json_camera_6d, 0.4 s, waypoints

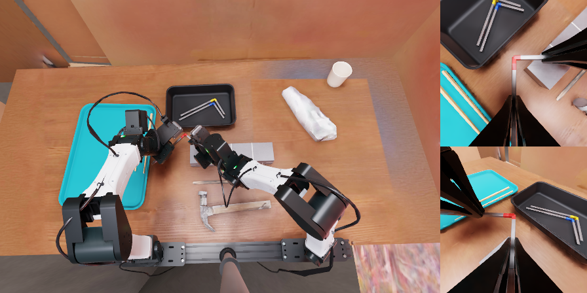R -82 -9 886, -61 -33 72, 68 -69 25, 6. L -172 -1 877, 35 0 94, 72 64 -26, 7. Camera 913, -1 -35 -94
{"right": {"position": [-0.082, -0.009, 0.886], "rotation": [-0.413, -0.643, -0.645, 0.680, -0.689, 0.251], "gripper": 0.006}, "left": {"position": [-0.172, -0.001, 0.877], "rotation": [0.602, -0.767, -0.224, 0.720, 0.642, -0.263], "gripper": 0.007}}

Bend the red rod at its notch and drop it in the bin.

{"right": {"position": [-0.081, -0.009, 0.885], "rotation": [-0.411, -0.648, -0.641, 0.685, -0.683, 0.252], "gripper": 0.035}, "left": {"position": [-0.171, -0.001, 0.876], "rotation": [0.602, -0.766, -0.226, 0.720, 0.643, -0.261], "gripper": 0.000}}
